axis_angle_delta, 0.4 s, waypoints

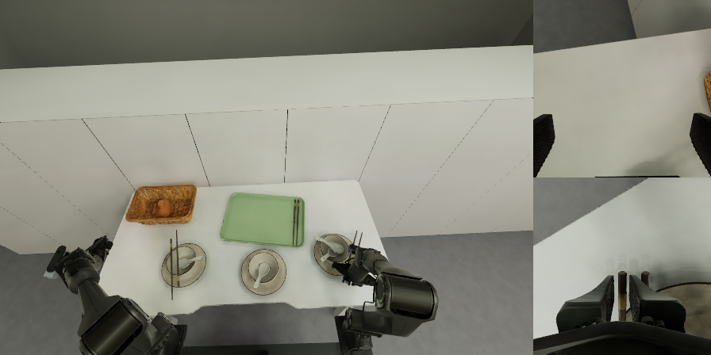R 154 -340 43, -3 1 -100, 48 88 -1, 14. L 201 535 210, 33 37 -87, 93 -25 25, 99. Camera -115 -40 987, 65 0 -76, -4 -100 -3

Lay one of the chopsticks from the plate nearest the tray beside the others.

right position: 0.1 0.0 -0.3; rotation: 0.60 -0.80 -0.04 0.4; gripper: 1.4
left position: 0.1 -0.1 0.0; rotation: -0.23 0.05 -0.97 0.8
